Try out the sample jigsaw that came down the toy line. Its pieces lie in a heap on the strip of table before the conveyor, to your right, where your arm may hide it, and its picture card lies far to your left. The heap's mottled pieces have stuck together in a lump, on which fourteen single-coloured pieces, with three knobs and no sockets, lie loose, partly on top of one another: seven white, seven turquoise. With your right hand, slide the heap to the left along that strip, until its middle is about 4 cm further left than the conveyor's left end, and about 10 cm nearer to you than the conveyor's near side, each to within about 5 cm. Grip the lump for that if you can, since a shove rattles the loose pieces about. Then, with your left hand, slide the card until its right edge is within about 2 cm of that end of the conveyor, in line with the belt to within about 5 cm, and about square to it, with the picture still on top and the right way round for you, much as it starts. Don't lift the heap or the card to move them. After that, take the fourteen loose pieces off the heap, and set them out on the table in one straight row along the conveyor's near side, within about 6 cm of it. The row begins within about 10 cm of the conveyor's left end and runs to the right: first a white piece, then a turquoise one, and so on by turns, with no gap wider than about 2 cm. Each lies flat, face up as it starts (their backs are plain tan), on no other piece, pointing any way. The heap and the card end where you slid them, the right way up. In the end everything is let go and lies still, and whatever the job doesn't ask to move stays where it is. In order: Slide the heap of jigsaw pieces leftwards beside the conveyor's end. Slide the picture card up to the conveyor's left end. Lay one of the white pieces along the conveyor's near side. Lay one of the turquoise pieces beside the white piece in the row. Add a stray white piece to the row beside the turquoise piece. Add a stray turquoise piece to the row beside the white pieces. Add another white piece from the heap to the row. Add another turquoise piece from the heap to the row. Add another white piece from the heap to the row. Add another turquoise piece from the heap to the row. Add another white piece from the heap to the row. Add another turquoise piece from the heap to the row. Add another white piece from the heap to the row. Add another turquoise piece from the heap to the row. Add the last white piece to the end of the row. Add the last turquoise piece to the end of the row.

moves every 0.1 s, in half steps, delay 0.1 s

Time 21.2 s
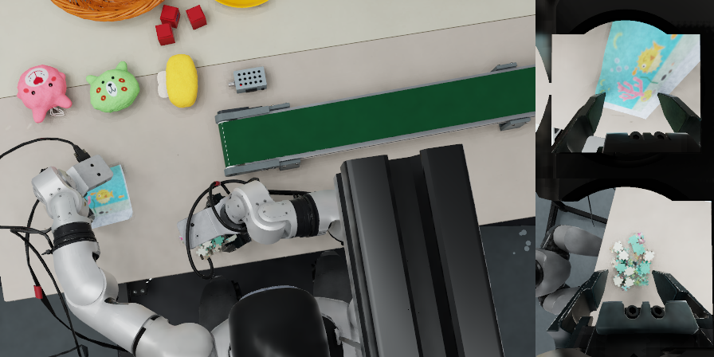C581 R479798275467593483456501590065e535762278 L413806289496600497562501421076e437751248

L502504498499498496500
L502510498497498493500
L502510498497500493500
L501510496
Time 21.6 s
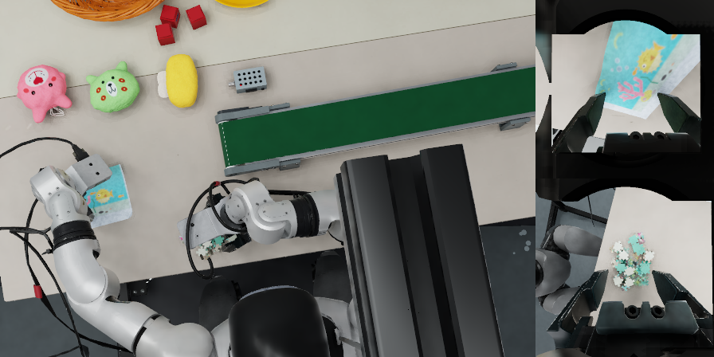C581 R479798275467593483456501590065e535762278 L413806289497600497562500422076e437751249

L507512497
L513512499
L520510504
L527510508
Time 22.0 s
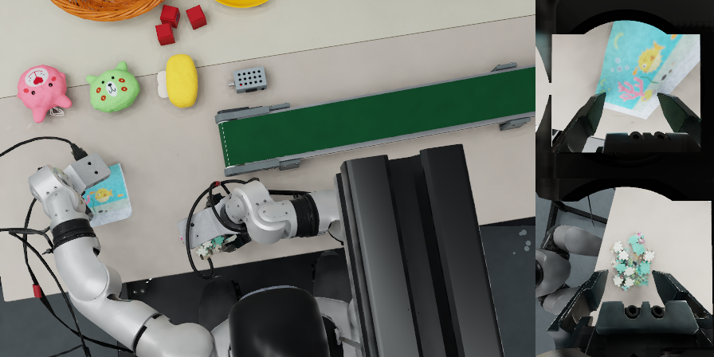C581 R479798275467593483456501590065e535762278 L413806289498600498563500422076e438751250

L533510509
L538512513497506497500
L540512513497506497500
L540512513497506497500
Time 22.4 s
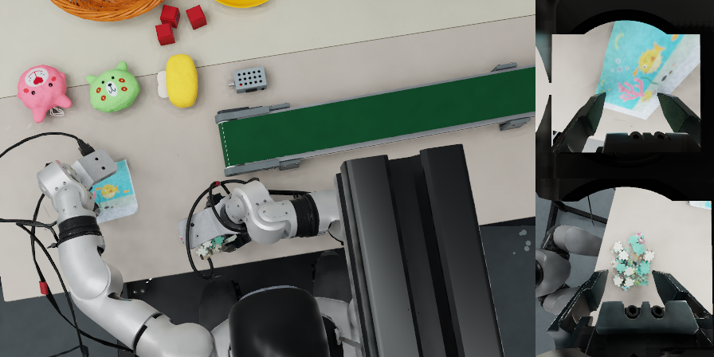C581 R479798275467593483456501590065e535762278 L416806292497600498563500422076e438751251

L542514514497506497500
L542516514497506497500
L542514512497506495500
L543514510497506495500
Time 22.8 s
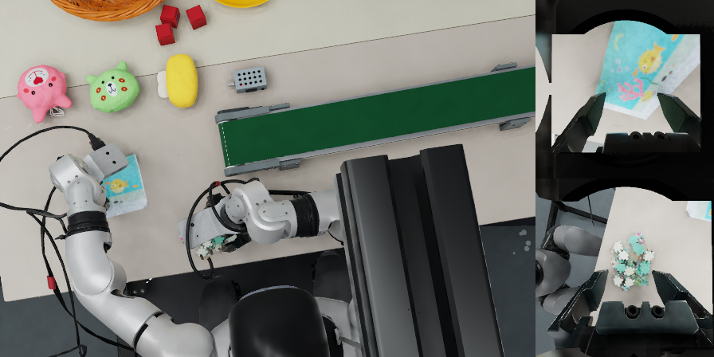C581 R479798275467593483456501590065e535762278 L420806294496600498562501422076e439752252

L545512510497506495500e509496512
L545512510497506495500e511496515
L547516511497504495500
L541516507497502495500
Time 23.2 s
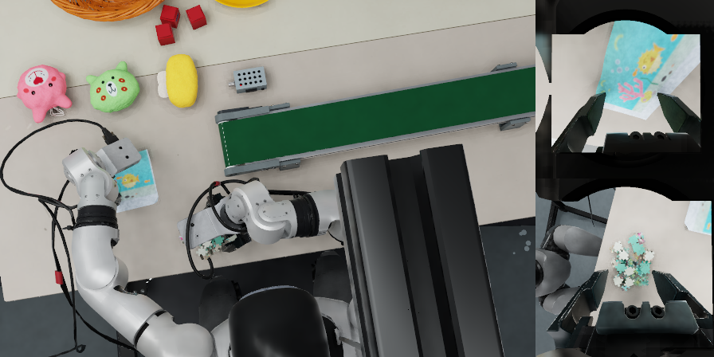C581 R479798275467593483456501590065e535762278 L425806297496600498561501420076e441751254

L543514510497504495500
L547510509497506495500
L547506509495506495500
L545506508495506495500
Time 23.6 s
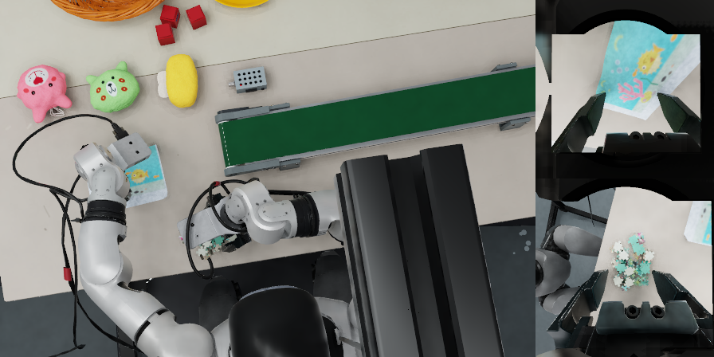C581 R479798275467593483456501590065e535762278 L430806299497600499560501420076e442751256

L541506507497504497500
L536508506
L539508507
L539510509
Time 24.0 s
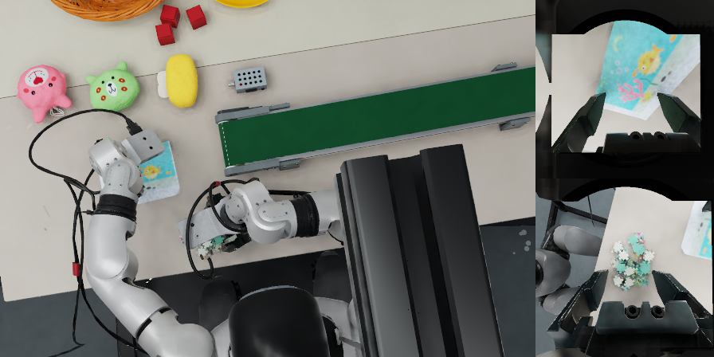C581 R479798275467593483456501590065e535762278 L436806302497600498559500419076e444751258

L537510506497504497500
L537510506497506497500e517496516
L540510505497506497500e517494514
L540510505
